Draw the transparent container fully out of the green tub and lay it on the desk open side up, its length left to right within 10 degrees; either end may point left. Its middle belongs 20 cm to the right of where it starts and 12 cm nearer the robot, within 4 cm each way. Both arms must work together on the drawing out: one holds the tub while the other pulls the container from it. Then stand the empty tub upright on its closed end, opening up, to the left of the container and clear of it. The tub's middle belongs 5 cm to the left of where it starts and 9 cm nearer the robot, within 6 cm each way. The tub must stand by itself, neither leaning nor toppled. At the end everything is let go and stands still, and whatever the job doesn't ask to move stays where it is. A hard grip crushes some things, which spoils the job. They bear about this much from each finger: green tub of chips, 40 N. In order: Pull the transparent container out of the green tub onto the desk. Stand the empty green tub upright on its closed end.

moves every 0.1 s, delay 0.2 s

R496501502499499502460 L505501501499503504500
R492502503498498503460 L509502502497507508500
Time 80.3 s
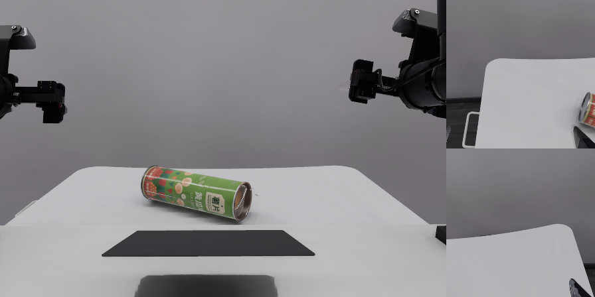C513 R557510393486519597598517510088 L423516393510531595599500490088

R488501505498497505460 L514499503497511512500
R487500506498498507461 L518495505497514514500
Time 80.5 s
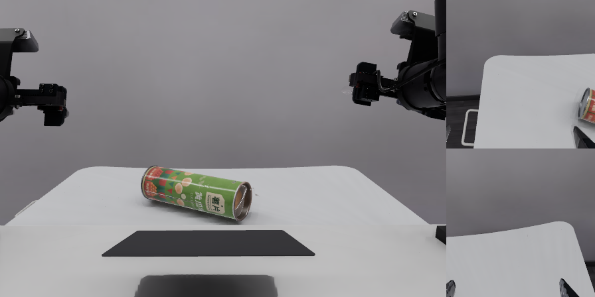C513 R556511393485521597598518511064 L424518393511534593599503488088

R485500507498498508473 L520496505497516516500
R484499507498498508489 L520497506497516516500
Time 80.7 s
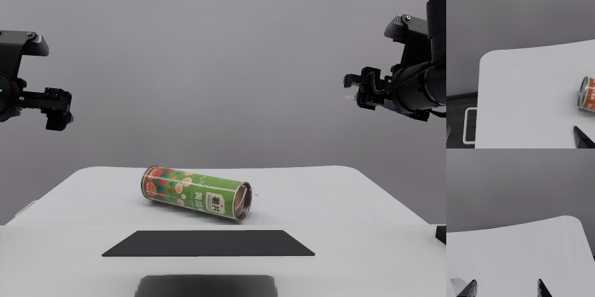C513 R553513393482524595597521513034 L427519394514539591598510481088

R484499507498498508500 L520498506497516516500
R483499507498498508500 L520498506497516516500
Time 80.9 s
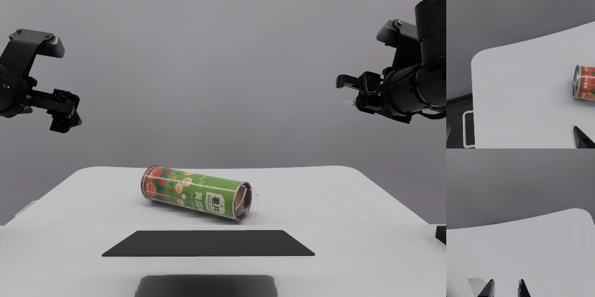C513 R550514394479527594596525514016 L430519394519545588594518471088

R482500506498498508500 L520499506497516515500
R481500505498498508500 L519500505497516515500
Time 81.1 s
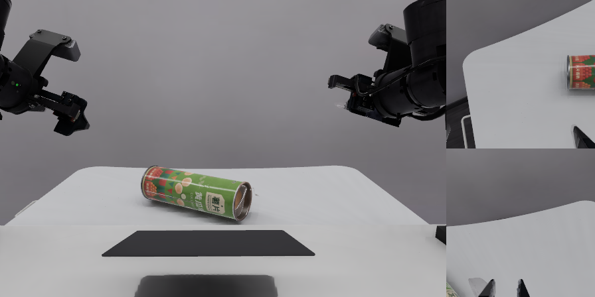C513 R547516395476529593594529515016 L434520395523550584588526460088

R481501505498498508500 L519501505497516516500
R481503505498498508500 L519502505496516516500
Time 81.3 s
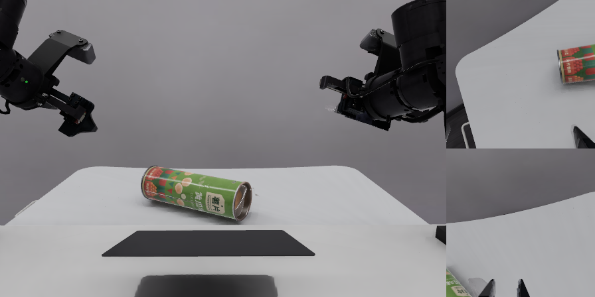C513 R543518395473532591593534516016 L437520397526555579581533451088

R480504504498498508500 L519503505496515516500
R480504503498498508500 L519503505496515516500
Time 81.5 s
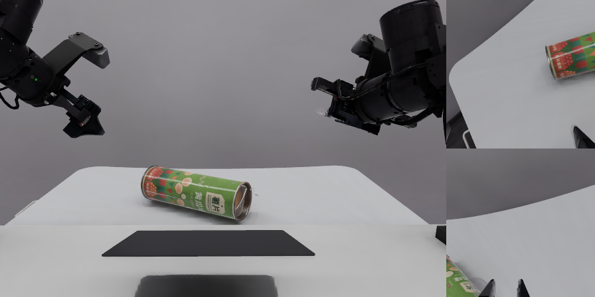C513 R539520396470534589591537516016 L441521397528561574571539442088

R481504502498499508500 L518503505496516516500
R481504501497499507500 L518504505496516516500
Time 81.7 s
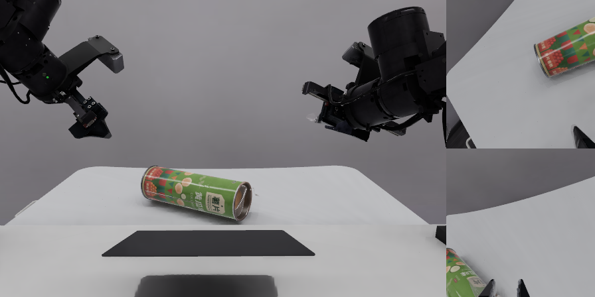C513 R535522395467536587590541517016 L445522399529566569561543434088

R481506500497499507500 L518505504495516515500
R481508499497499506500 L518505503495516515500
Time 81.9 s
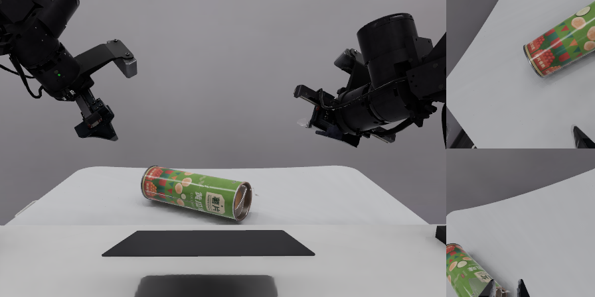C513 R532525395464538585588545517016 L448523400528571564549546426088

R482508498497499506500 L518506503495516516500
R483507497498499506500 L518506503495516516500
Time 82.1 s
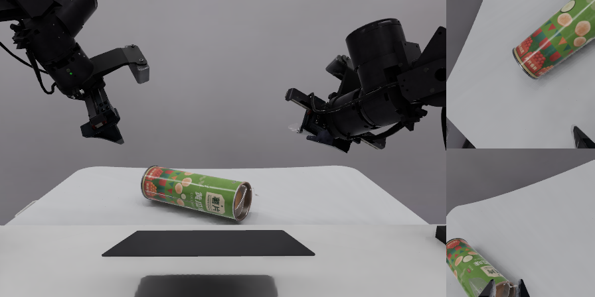C513 R528527394462540583586548517016 L452524401528576558537548420088

R483509496497499506500 L518507503495516516500
R484509496497499506500 L518507503495516515500
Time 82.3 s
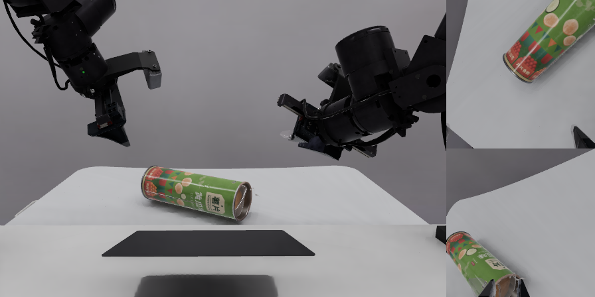C513 R525530393459542581585550516016 L456525402526581553524548415088

R484510495497500506500 L518507502495516515500
R485510493497500506500 L518507502495516515500
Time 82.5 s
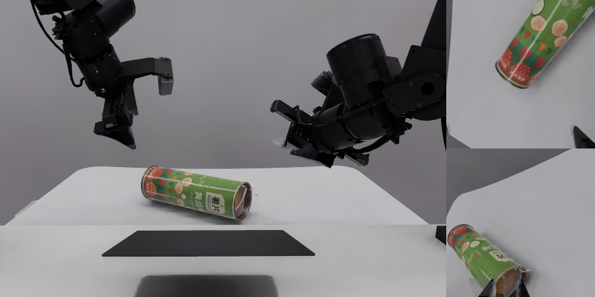C513 R521533392457543579583553516016 L459526403523585547510546412088

R486510493497500505500 L518508501495517515500
R487511492497499505500 L517509501495517516500
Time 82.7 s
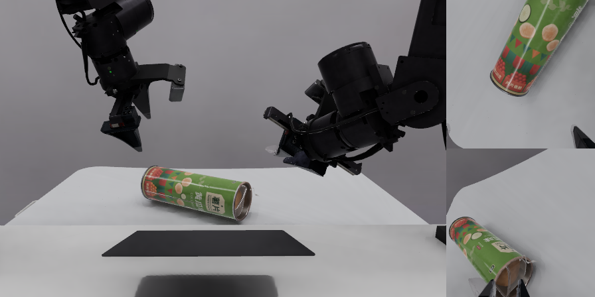C513 R518536390455545577582555515016 L463528404519589542497543410088

R488510492497499505500 L515508500495516515500
R490508493498500504500 L512507499496513513500
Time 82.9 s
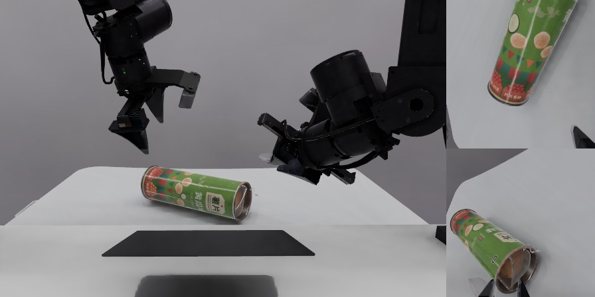C513 R516539388453546576581558514016 L467530405515592537483539410088

R493506494499500503500 L509505499496511510500
R497502498 L505502499497506506500
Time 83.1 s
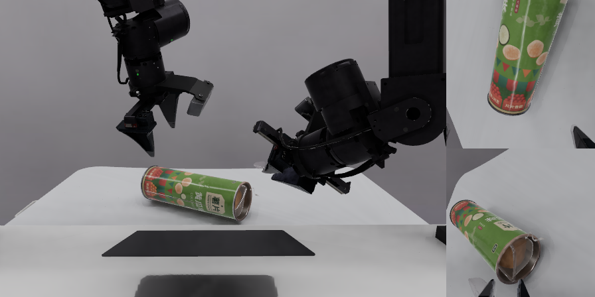C513 R513541386452547574579560514016 L470531405510594533471535411088

R498501498500501502500 L504502498498505505500
R498503497499501502500 L504502498498505505500
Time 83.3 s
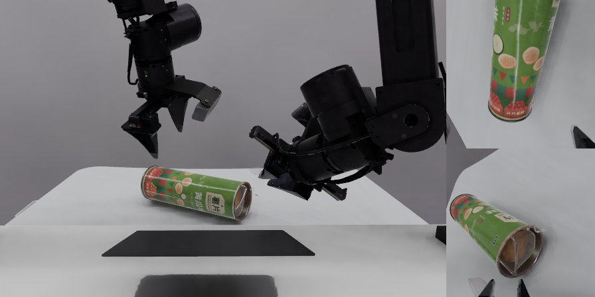C513 R512543385451548573578561514016 L472532406507595531464531412088

R498504496 L505502498498506505500
R497503497499501502500 L505502499498506505500
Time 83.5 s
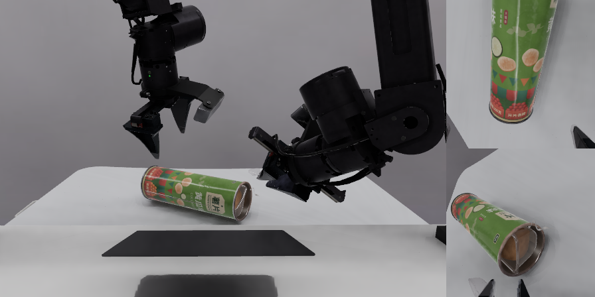C513 R512543385450548572578561513016 L473533406505595529461529413088

R497503497 L505502499498506506500
R498503497499500501500 L504502499498506506500
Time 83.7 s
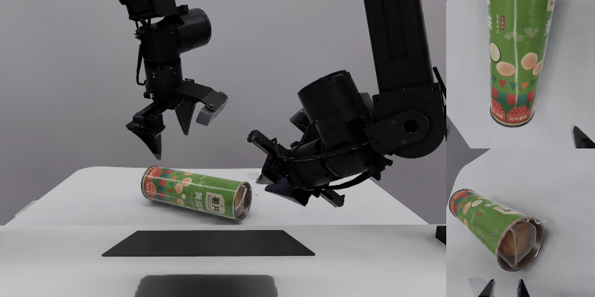C513 R511544384450548572577562513016 L474534406503596528457527414088

L502501498498504504500
L500500497
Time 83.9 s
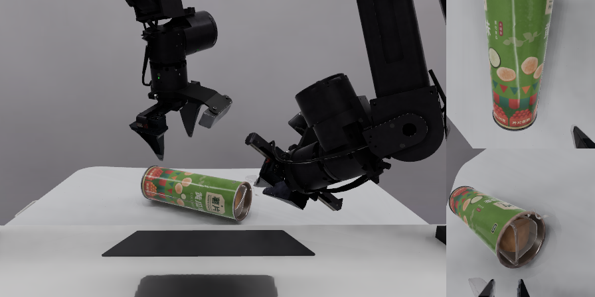C513 R510545383449549571577563512016 L475534406501596527453525415088

L499499498
L499499498
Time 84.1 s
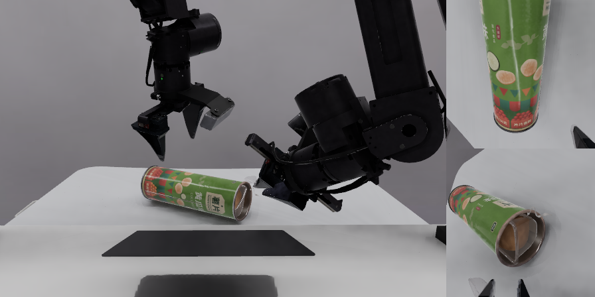C513 R510546383449549571577563512016 L476535406500596526451523416088

L499499498
L499499498
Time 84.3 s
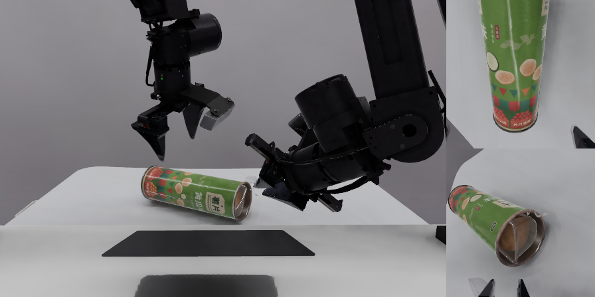C513 R510546383449549571577563512016 L476535406500596526451523416088

L500499498
hold
hold
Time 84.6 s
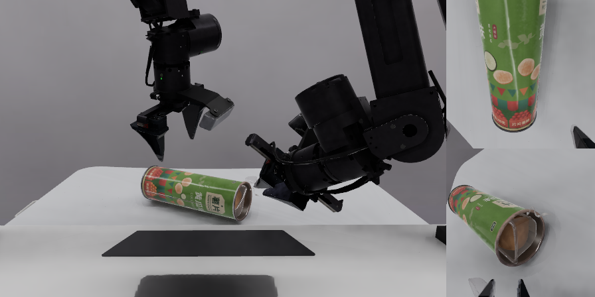C513 R510546383449549571577563512016 L476535406499597526451522416088

hold
hold
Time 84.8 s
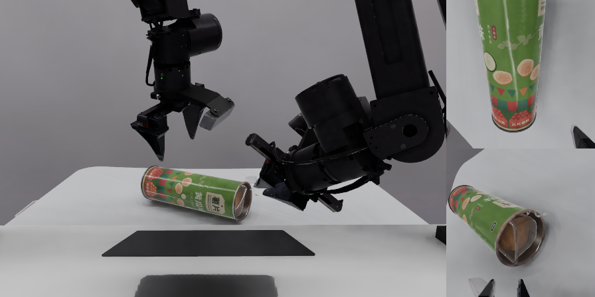C513 R510546383449549571577563512016 L476535406499597526451522416088

R497506507 L500513506
R493511513 L500527511500501500500
R494509511 L500524509
R494507510 L501523508
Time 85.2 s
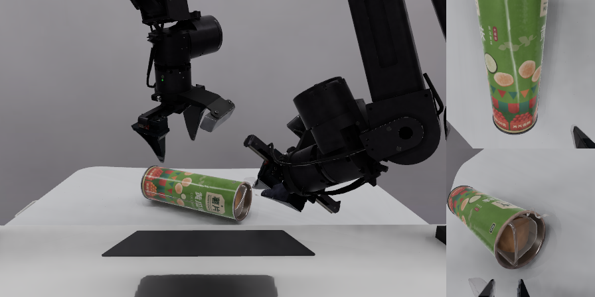C513 R509547384449549571577563511016 L476537407499597526450522416088

R495509511 L502523508500502498500
R495509510 L501526507
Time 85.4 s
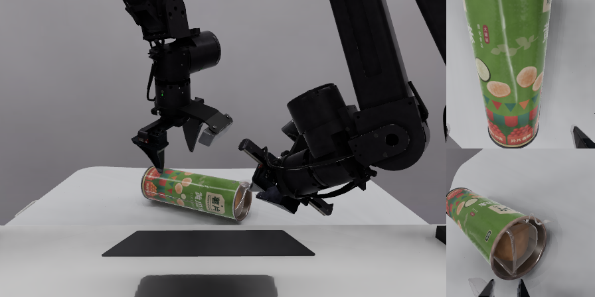C513 R508548386449548571576564511016 L475542408499597526450522416088

R497506506 L501516505
R497505505 L502513504
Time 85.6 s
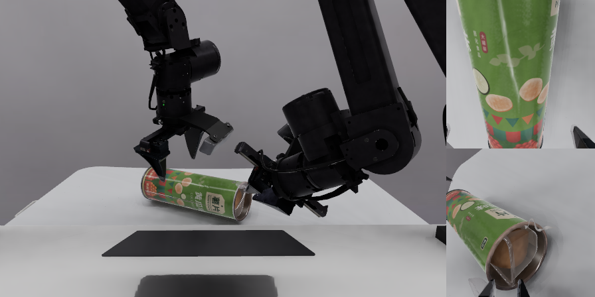C513 R507550389449548571576564511016 L475546410499597526449522417088

R498505505 L501513503
R498505505 L500514503
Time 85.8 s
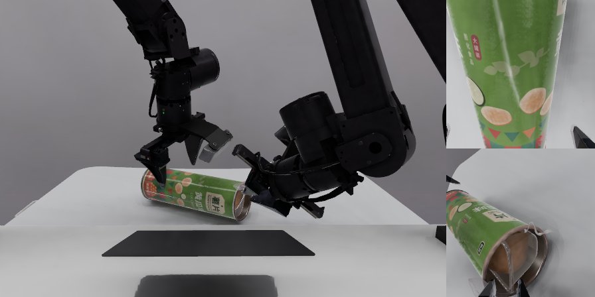C513 R506551390449548571576564511016 L476549411500597526449522417088

R498505505 L500511502
R498505504 L500510502
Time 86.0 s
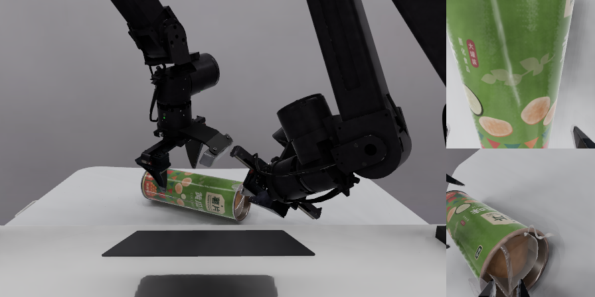C513 R505552391449548571576564511016 L476551411500597526449522417088

R499504503 L500510501
R499504503 L500510501
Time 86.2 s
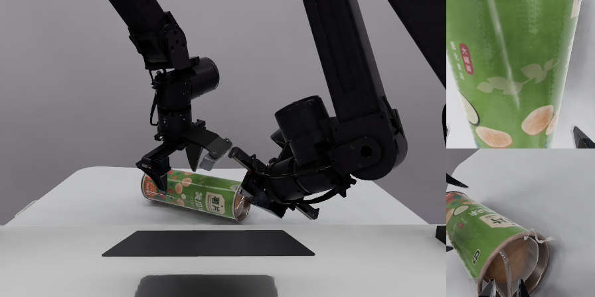C513 R504553392449548571576564511016 L476553412500597526449522417088

R499504504 L500510502
R500504503 L500507501
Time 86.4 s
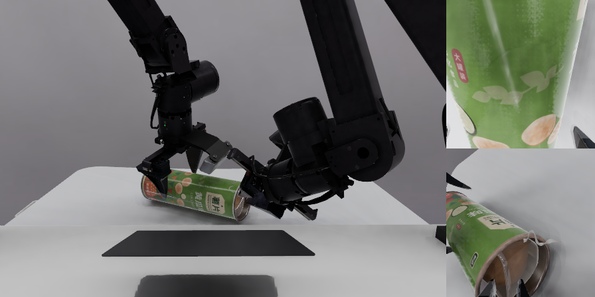C513 R504553392449548571576564511016 L476554412500597526449522417088

R500503501 L500504500
R501502499 L501502500
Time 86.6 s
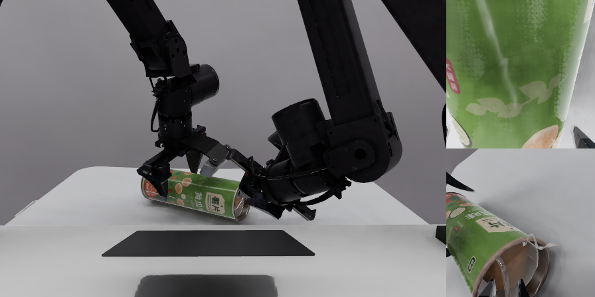C513 R504553393449548571576564511016 L476556413500597526449522417088

L500502499
L500502499
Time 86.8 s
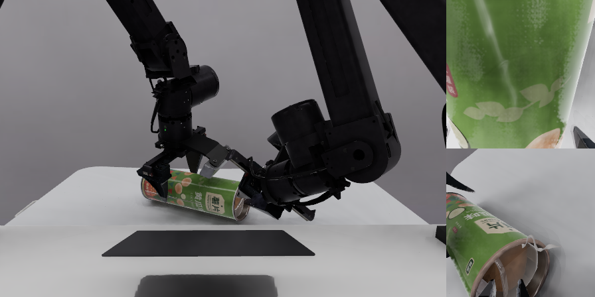C513 R504554393449548571576564511016 L476556413500597526449522417088

L500502500
hold
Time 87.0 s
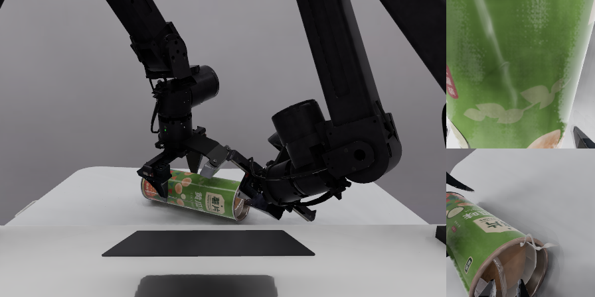C513 R504554393449548571576564511016 L476556413500597526449522417088

hold
hold
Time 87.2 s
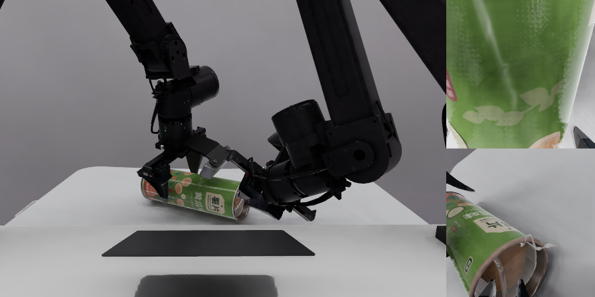C513 R504554393449548571576564512016 L476556413501597526449522417088

hold
R500500500500501499493 L500500500500500500491
R500500501499502498493 L500500500500500500491
R501501500499502498490 L500500500500500500482
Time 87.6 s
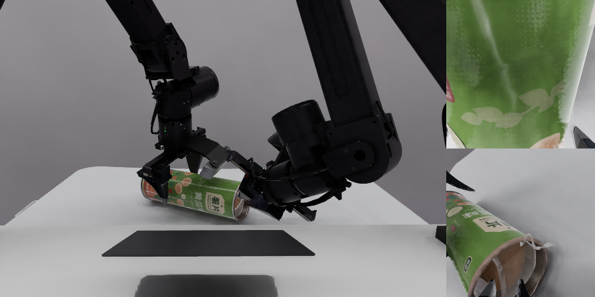C513 R504554393449548571577563512014 L476556413501597525449522417086

R501501500499502499492 L500500500500500500482
R501500500499501500492 L500500500500500500482
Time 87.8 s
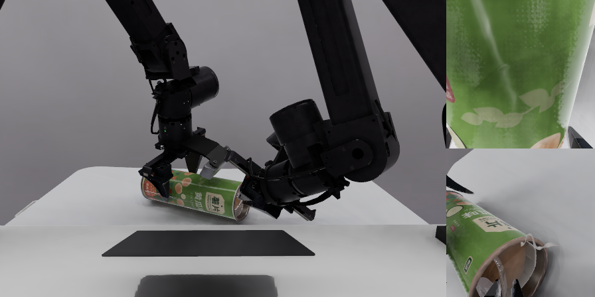C513 R504554393450549571577562511009 L476556413501597525449522417077

R501500500499501500495 L500500500500500500482
R500501500499501500495 L500500500500500500491
